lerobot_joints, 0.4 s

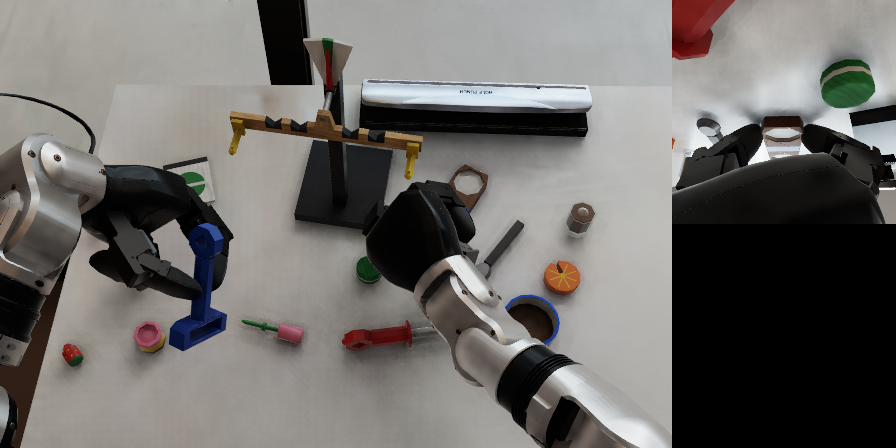R joints -38 -25 57 31 -87 20 -7, 383 -105 13, 54 -36 -76, 57 82 1, 34, tips -14 57 126, -14 98 124, -48 37 56. L joints -50 44 -28 15 4 33 -75, 267 102 141, -76 -61 -22, 59 -51 -63, 14, tips 20 75 120, 24 96 125, 51 43 48. Camera -3 -26 708, 50 2 -87, -2 -100 -4
{"right_j1.pos": -38.5, "right_j2.pos": -24.9, "right_j3.pos": 56.5, "right_j4.pos": 31.5, "right_j5.pos": -86.9, "right_j6.pos": 19.7, "right_j7.pos": -7.4, "right_grip.pos": 36, "right_thumb_x.pos": -13.8, "right_thumb_y.pos": 56.5, "right_thumb_z.pos": 126.1, "right_index_x.pos": -14.4, "right_index_y.pos": 98.3, "right_index_z.pos": 123.6, "right_middle_x.pos": -48.0, "right_middle_y.pos": 36.6, "right_middle_z.pos": 56.1, "left_j1.pos": -50.2, "left_j2.pos": 43.5, "left_j3.pos": -27.8, "left_j4.pos": 14.6, "left_j5.pos": 3.5, "left_j6.pos": 33.3, "left_j7.pos": -74.7, "left_grip.pos": 14, "left_thumb_x.pos": 20.0, "left_thumb_y.pos": 75.2, "left_thumb_z.pos": 119.9, "left_index_x.pos": 23.6, "left_index_y.pos": 95.8, "left_index_z.pos": 124.9, "left_middle_x.pos": 50.8, "left_middle_y.pos": 42.5, "left_middle_z.pos": 47.6}

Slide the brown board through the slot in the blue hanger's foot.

{"right_j1.pos": -34.8, "right_j2.pos": -38.7, "right_j3.pos": 55.8, "right_j4.pos": 2.1, "right_j5.pos": -85.2, "right_j6.pos": 15.6, "right_j7.pos": 4.9, "right_grip.pos": 20, "right_thumb_x.pos": -13.8, "right_thumb_y.pos": 56.5, "right_thumb_z.pos": 126.1, "right_index_x.pos": -14.4, "right_index_y.pos": 98.5, "right_index_z.pos": 123.6, "right_middle_x.pos": -48.0, "right_middle_y.pos": 36.6, "right_middle_z.pos": 56.1, "left_j1.pos": -50.2, "left_j2.pos": 43.5, "left_j3.pos": -27.8, "left_j4.pos": 14.6, "left_j5.pos": 3.5, "left_j6.pos": 33.3, "left_j7.pos": -74.7, "left_grip.pos": 0, "left_thumb_x.pos": 20.0, "left_thumb_y.pos": 75.2, "left_thumb_z.pos": 119.9, "left_index_x.pos": 23.7, "left_index_y.pos": 95.9, "left_index_z.pos": 125.0, "left_middle_x.pos": 50.8, "left_middle_y.pos": 42.5, "left_middle_z.pos": 47.5}
